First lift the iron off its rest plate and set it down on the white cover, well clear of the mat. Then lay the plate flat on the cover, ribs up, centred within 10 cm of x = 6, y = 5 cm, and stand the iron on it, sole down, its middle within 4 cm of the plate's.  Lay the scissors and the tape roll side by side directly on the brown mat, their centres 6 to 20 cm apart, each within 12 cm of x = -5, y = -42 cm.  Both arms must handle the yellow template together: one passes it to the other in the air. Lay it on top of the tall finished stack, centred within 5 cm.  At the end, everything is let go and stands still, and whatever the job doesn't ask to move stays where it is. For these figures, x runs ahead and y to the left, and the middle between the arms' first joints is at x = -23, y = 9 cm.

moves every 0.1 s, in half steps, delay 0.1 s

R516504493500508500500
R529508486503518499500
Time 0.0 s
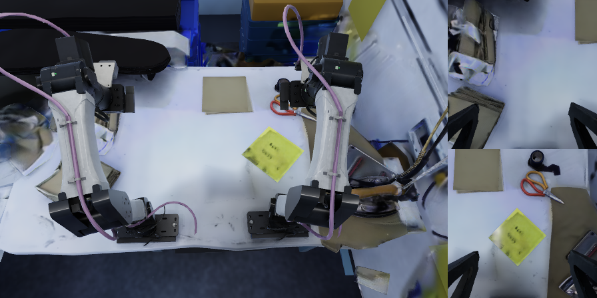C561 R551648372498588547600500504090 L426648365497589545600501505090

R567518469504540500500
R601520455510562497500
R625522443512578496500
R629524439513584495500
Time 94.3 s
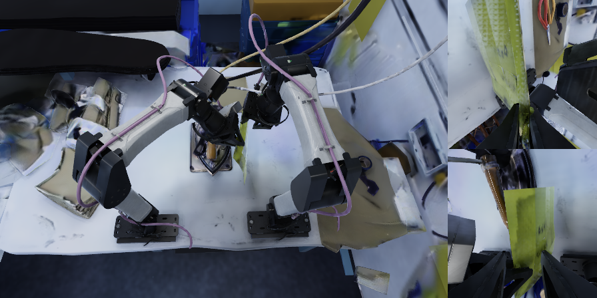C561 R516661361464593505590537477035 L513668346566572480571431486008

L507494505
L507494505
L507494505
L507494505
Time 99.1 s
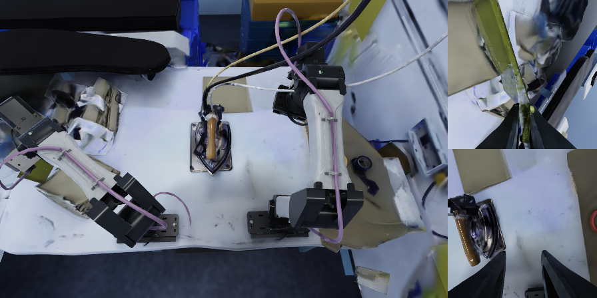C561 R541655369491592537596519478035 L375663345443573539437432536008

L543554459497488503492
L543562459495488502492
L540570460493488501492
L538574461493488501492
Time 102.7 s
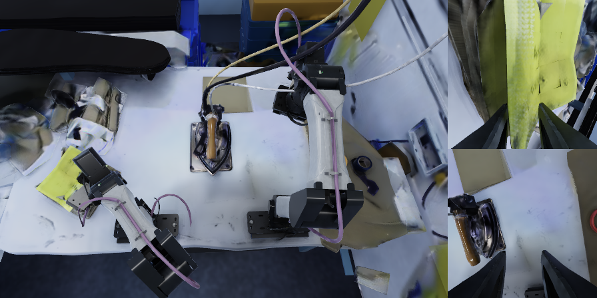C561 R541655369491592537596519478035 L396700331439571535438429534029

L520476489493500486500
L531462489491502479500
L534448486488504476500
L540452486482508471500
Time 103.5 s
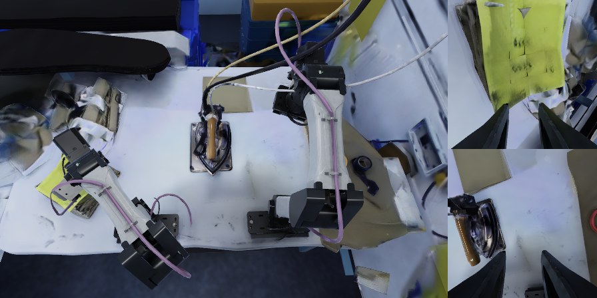C561 R541655369491592537596519478036 L398683332451583528431444546029

L503416510469536481500
L507428503471534482500
L513454495476528484500
L517468490482522486500
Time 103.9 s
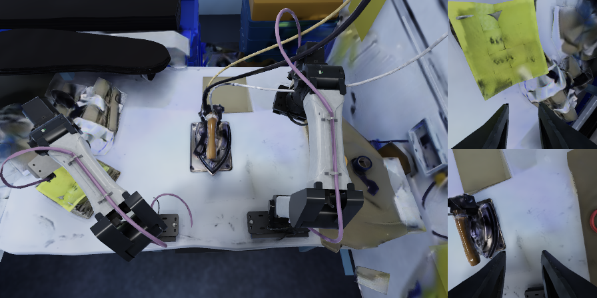C561 R541655369491592537596519478036 L394669336460589523435455561029

L521486487487514488500
L518496488491510490500
L515498491495506491500
L511498494499506493500
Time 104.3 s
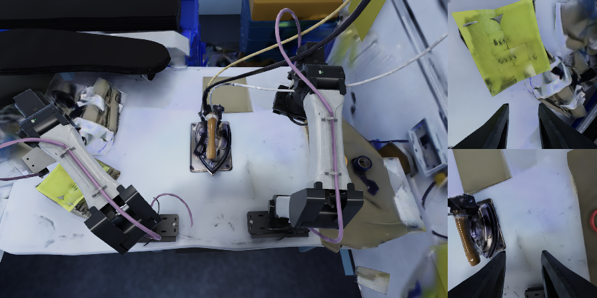C561 R541655369491592537596519478036 L395666335465592519438462568029

L508496497500504496500
L508494497
L507494499
L504496500
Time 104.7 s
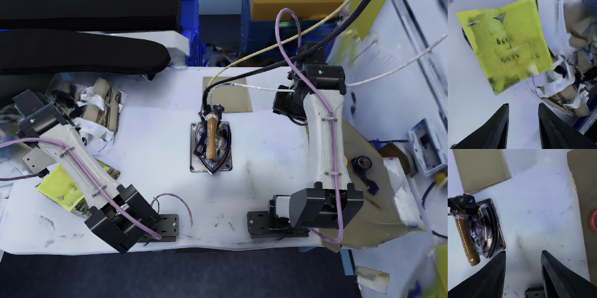C561 R541655369491592537596519478036 L396666335467592519438463569029

hold
hold
hold
hold
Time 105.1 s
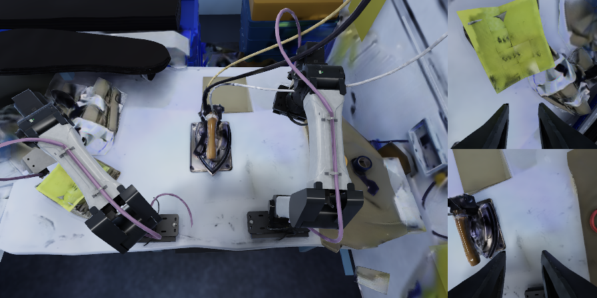C561 R541655369491592537596519478036 L397665335468593519438464570029

hold
hold
hold
hold
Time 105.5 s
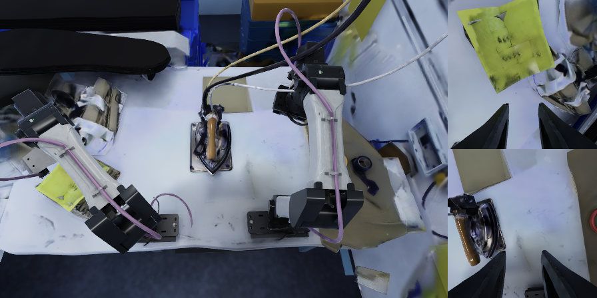C561 R541655369491592537596519478036 L397665335468593519438464570029

hold
hold
hold
hold
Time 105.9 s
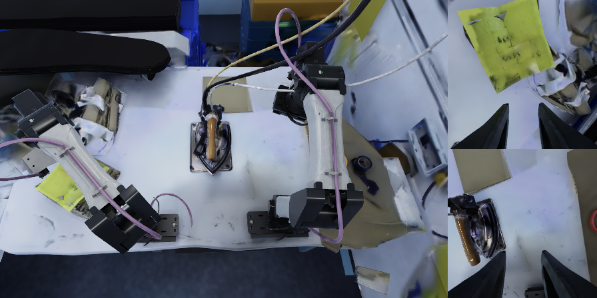C561 R541655369491592537596519478036 L397665335468593519438464570029

hold
hold
hold
hold
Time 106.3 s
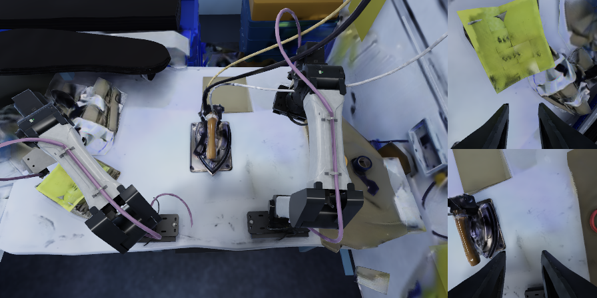C561 R541655369491592537596519478036 L397665335468593519438464570029

done
